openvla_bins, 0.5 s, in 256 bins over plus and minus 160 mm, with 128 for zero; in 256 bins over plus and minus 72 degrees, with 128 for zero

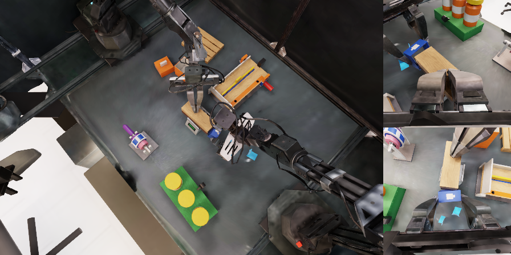R 86 15 758, -51 -12 85, 58 -78 24, 47. L 15 -58 746, 4 96 29, -100 4 0, 0. Camera 793, -1 -29 -96

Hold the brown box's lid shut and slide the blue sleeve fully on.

122 124 128 124 134 132 13 129 128 127 128 128 128 0
